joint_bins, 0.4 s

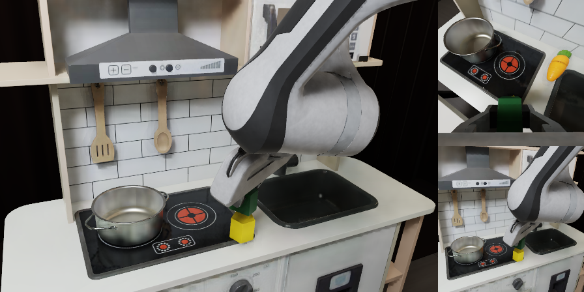R joints 16 -20 -2 -170 20 166 8, 364 78 82, 26 16 -95, 52 -85 0, 25. Camera -114 359 399, 83 -40 -39, -42 -91 5

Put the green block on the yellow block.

128 128 129 128 129 128 128 50
